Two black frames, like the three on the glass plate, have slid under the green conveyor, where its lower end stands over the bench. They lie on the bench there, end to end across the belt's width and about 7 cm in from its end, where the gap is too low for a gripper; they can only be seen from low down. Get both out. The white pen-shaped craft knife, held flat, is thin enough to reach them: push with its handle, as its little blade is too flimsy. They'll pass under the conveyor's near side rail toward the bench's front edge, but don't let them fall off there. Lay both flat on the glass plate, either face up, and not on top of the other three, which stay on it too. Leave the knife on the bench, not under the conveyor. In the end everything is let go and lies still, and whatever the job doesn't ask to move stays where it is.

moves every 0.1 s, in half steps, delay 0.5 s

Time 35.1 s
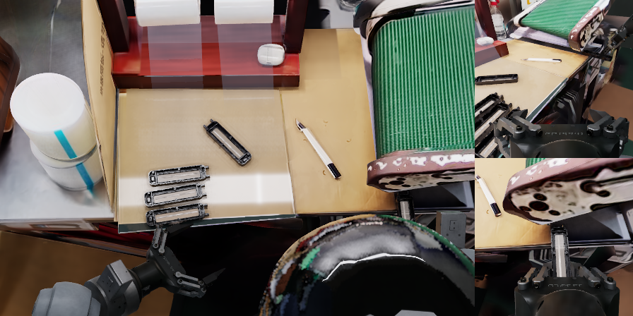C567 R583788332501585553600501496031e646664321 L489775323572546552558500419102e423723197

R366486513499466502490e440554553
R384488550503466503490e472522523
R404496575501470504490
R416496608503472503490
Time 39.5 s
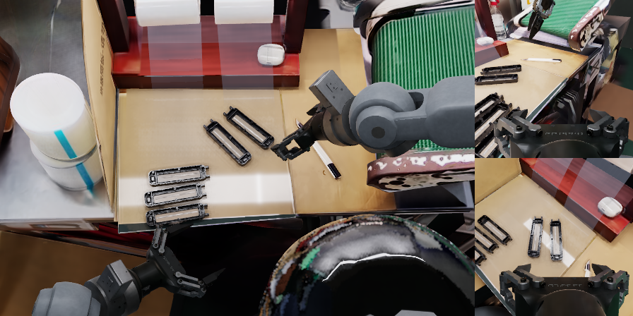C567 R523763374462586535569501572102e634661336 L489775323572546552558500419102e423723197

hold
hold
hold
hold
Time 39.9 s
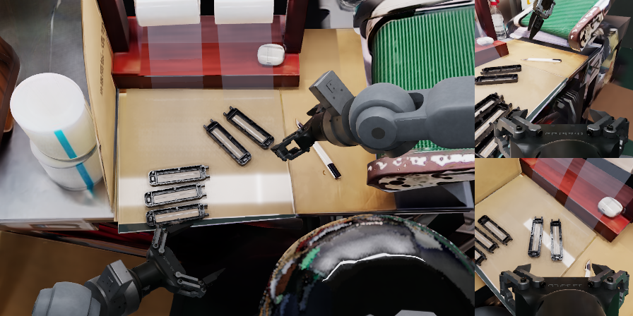C567 R523763374462586536569501572102e634661336 L489775323572546552558500419102e423723197

hold
hold
hold
hold
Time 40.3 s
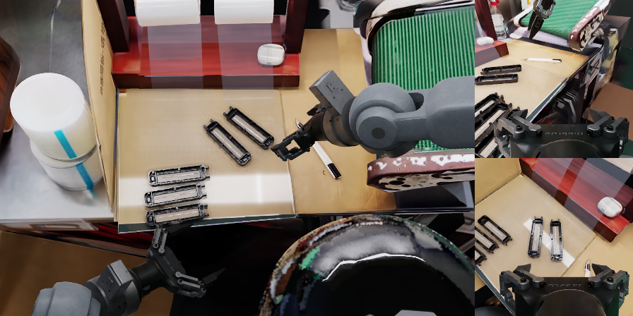C567 R523762374462585536570501572102e634661336 L489775323572546552558500419102e423723197

done
